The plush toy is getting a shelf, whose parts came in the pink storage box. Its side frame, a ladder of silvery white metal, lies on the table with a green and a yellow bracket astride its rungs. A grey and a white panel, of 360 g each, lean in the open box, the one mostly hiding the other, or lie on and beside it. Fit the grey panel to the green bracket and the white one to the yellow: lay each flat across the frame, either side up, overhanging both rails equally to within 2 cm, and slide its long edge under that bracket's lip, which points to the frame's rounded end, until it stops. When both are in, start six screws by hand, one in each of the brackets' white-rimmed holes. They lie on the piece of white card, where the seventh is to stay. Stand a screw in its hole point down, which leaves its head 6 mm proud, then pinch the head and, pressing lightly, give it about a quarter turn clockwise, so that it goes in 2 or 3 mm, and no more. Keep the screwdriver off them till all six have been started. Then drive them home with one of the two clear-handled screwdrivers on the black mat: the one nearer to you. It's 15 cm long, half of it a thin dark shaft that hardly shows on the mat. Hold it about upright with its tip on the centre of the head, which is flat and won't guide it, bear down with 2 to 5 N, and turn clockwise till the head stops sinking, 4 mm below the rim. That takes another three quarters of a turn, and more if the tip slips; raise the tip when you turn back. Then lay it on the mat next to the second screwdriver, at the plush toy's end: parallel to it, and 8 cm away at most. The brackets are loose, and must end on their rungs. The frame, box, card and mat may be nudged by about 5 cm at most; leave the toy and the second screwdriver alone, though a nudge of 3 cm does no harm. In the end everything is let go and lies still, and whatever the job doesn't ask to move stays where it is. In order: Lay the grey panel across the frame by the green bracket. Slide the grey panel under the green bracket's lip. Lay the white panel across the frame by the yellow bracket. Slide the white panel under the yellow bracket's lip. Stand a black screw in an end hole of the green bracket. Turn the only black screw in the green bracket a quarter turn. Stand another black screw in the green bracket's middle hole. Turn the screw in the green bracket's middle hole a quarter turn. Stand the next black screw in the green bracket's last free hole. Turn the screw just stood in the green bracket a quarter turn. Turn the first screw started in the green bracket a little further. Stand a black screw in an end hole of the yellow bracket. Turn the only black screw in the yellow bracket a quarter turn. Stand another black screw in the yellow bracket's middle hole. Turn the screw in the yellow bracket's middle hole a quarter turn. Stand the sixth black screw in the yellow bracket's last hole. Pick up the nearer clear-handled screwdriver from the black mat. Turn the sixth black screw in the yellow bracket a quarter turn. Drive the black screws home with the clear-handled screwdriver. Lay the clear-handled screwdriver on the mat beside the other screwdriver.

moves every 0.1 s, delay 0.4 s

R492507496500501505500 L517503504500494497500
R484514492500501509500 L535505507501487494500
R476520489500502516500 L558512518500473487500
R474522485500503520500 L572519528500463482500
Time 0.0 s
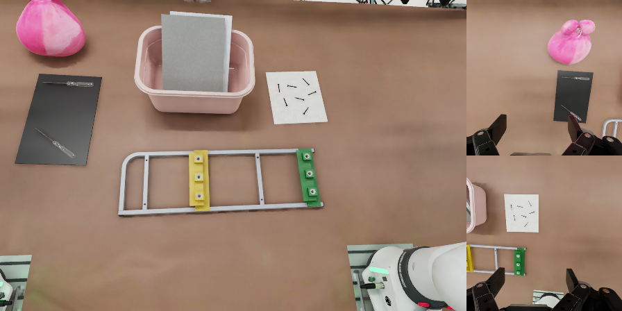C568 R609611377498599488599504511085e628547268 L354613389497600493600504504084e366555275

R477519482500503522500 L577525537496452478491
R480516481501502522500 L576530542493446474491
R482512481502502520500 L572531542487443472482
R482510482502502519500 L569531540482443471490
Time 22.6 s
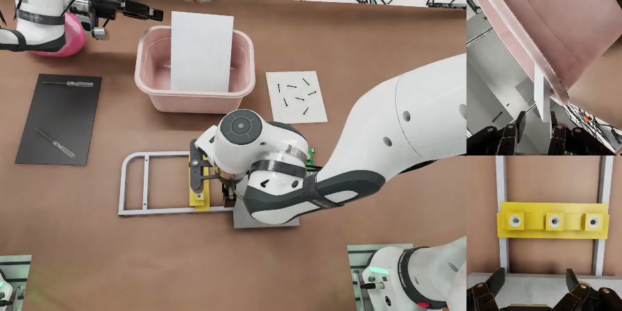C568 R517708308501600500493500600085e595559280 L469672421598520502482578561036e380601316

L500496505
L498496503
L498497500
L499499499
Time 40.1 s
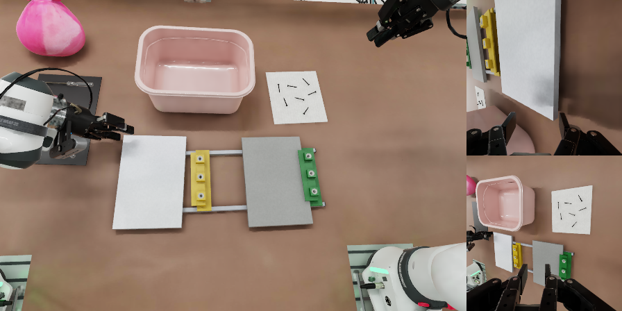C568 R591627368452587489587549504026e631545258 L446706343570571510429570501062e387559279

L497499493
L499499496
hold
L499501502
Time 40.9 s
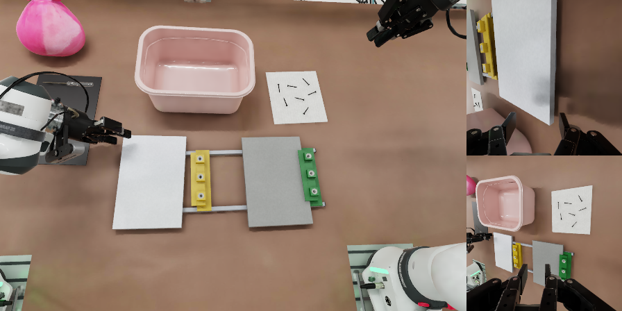C568 R591627368452587489587549504026e631545258 L444706339568573511427568501062e387558277

L502502501
L502502500
L502502501
L501502501
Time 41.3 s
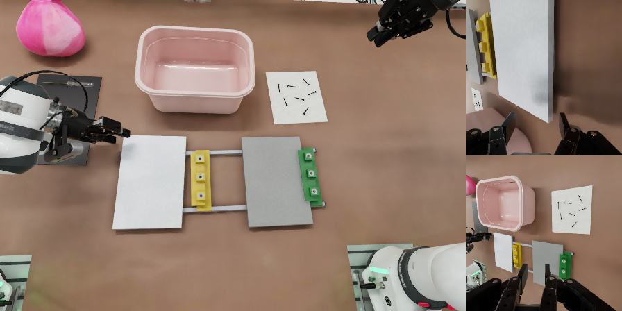C568 R591627368452587489587549504026e631545258 L444706340568573511427568502062e386558277

L501502501
L501495491499500498500
L500488480498500497500
L501485462497500494500
L501482447497500491500
L500481437497500489500
L499482432497501488500
L499486435497501489500
L500490440497500490500
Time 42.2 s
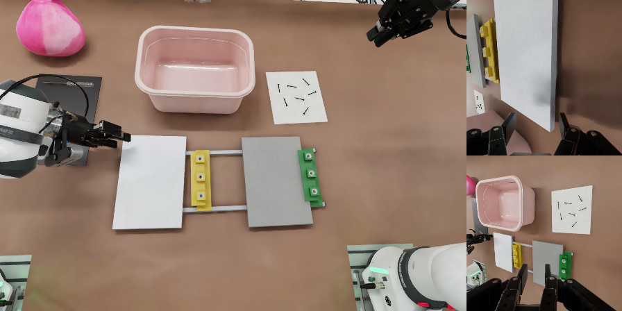C568 R591627368452587489587549504026e631545258 L445706335570571509429570500062e386557276

L501494452498500493500
L502497462499500495500
L504498477500500497500
L506498487
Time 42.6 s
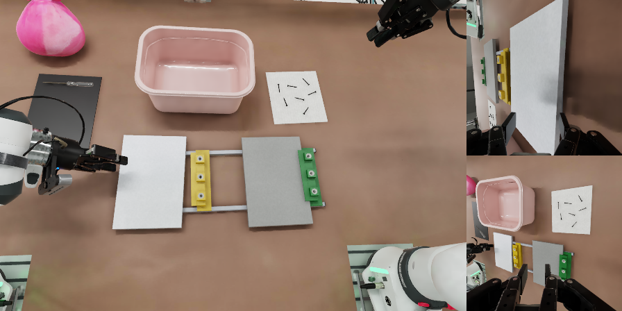C568 R591627368452587489587549504026e631545258 L446704314578562506438579497062e384554271

L507497493
L508497495
L511498495
L514498495
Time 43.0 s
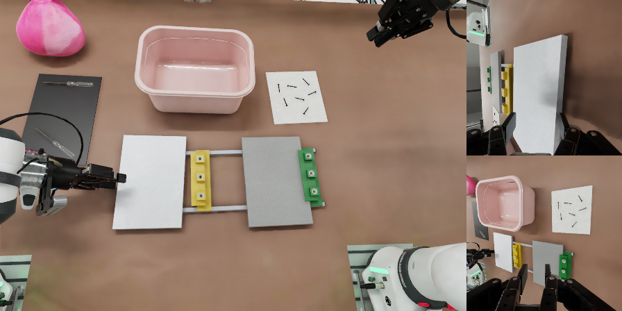C568 R591627368452587489587549504026e631545258 L447705306580559506441581497062e384554269

L517498495
L519499496
L520500496
L520502496
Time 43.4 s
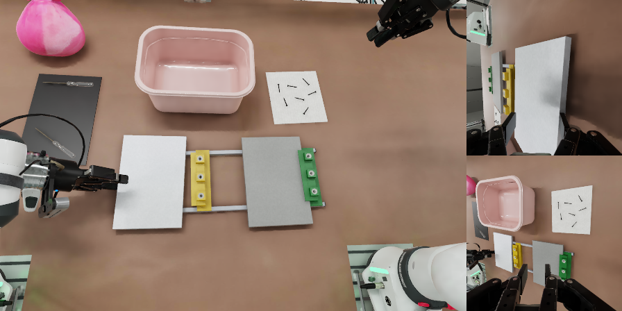C568 R591627368452587489587549504026e631545258 L449705306581559507442581496062e384554269

L518504497
L516506497
L513508497498501502500
L512509498498501502500
